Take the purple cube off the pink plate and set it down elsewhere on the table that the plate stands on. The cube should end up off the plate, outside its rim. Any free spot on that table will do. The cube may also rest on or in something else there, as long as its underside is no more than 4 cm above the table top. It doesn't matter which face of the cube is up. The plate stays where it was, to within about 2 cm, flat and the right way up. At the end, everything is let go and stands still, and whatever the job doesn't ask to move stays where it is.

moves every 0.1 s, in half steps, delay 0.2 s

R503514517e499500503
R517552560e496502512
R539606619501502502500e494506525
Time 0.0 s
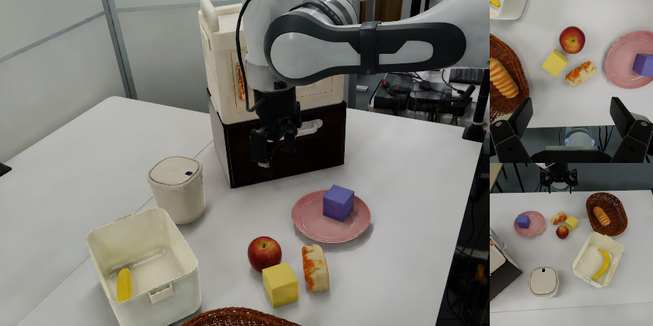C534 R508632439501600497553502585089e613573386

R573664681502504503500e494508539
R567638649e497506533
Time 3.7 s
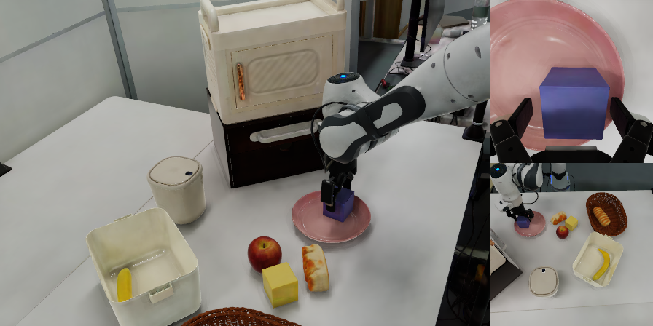C534 R546698487500600500558500582089e609578401

R500506507500502500460
R500506507500500500460
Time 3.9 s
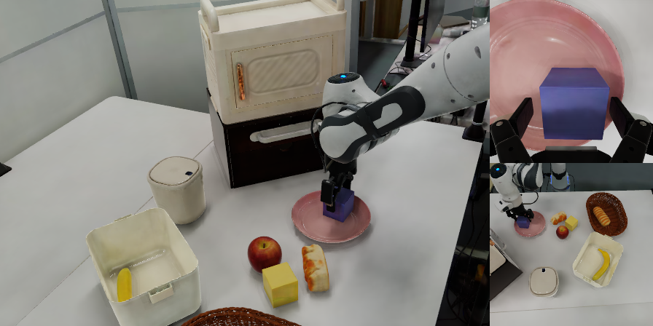C534 R546698488500600500558500581072e609578401

R499502506500500500460
R500504504500500500460
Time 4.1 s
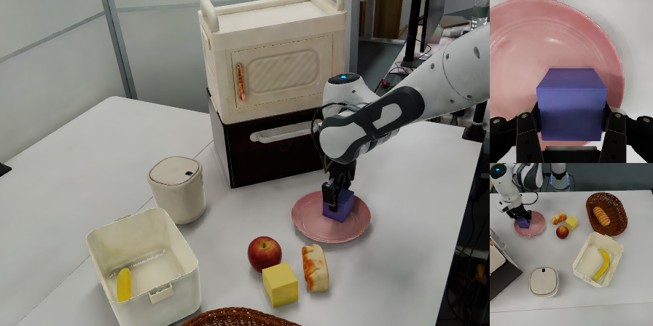C534 R546698488500600500558500581060e609578401

R499504503500500500460
R499504503
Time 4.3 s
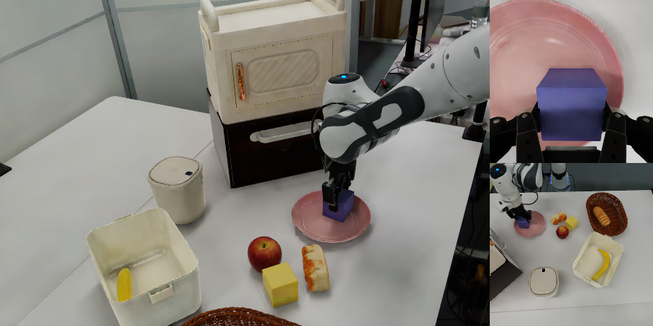C534 R546698488500600500558500581060e609578401

R498502501
R498502501
hold
R498484501
R498464501
R499438498
R500414496
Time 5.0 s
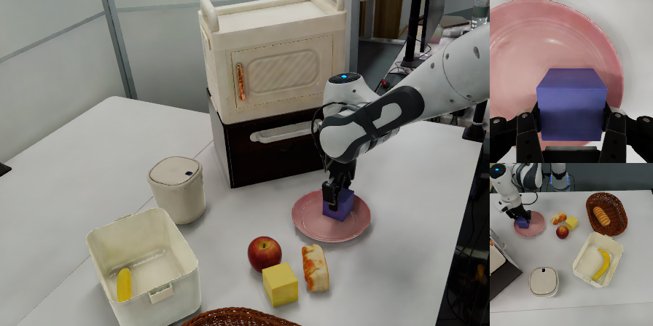C534 R546698489500600500558500581060e609578402

R503414489
R508420486
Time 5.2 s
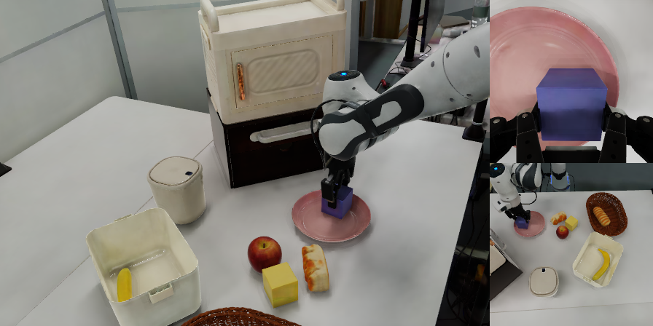C534 R545696490499600501559500581060e609578402

R510440482
R513458483
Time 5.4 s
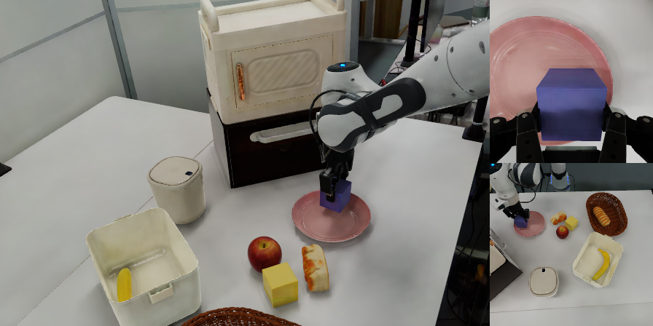C534 R545691491499600501558500581060e610577401

R513470483
R513476483
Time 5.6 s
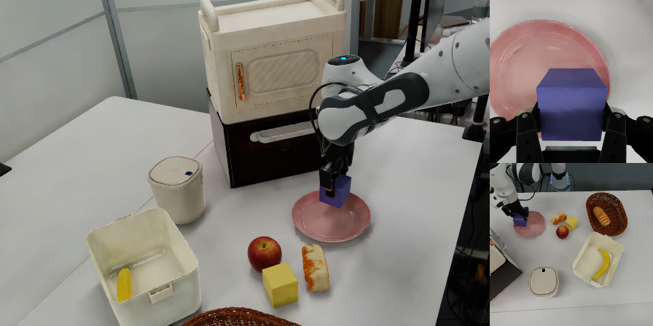C534 R544688491498600501558500581060e611577400

R513476483
R513476483
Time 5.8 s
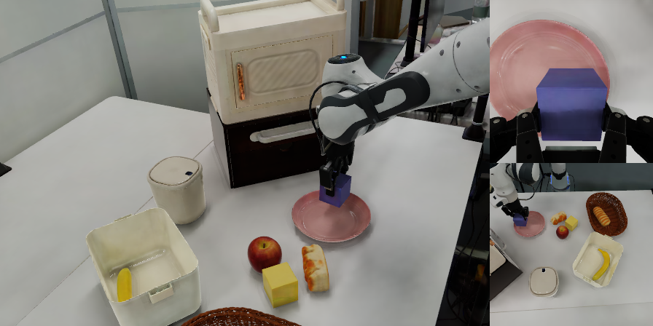C534 R544688491498600501558501581060e611577400

R510478486
R508482490
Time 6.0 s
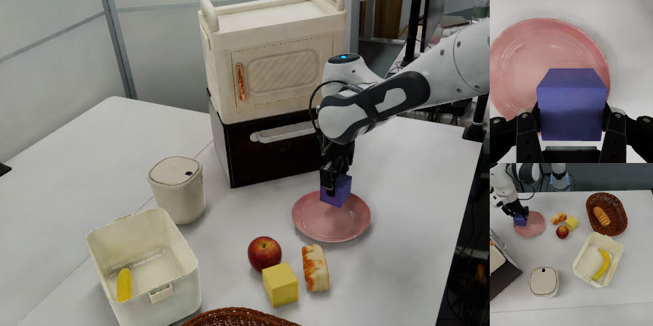C534 R545688490499600500558501581060e611577399

R505490492
R502498496
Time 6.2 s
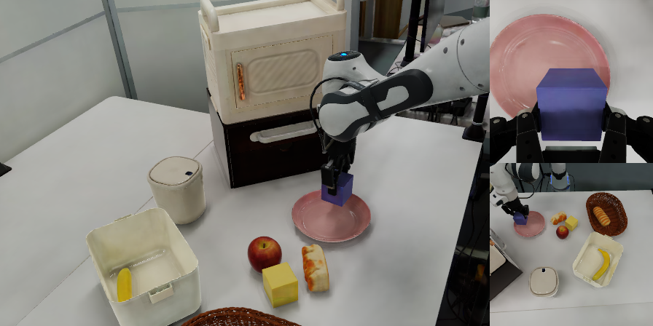C534 R546686489499600500558501582060e612576399

R501504497
R501508497
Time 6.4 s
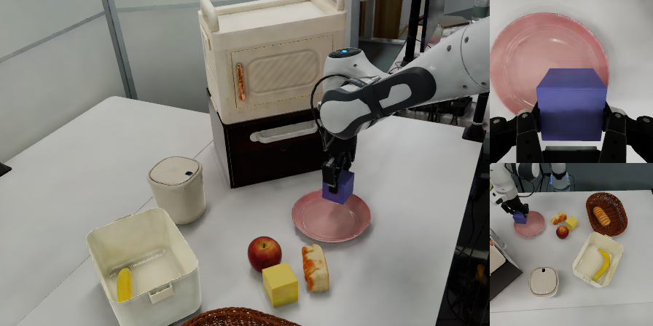C534 R546684489500600500557500582060e613576398

R501508497
R499506498
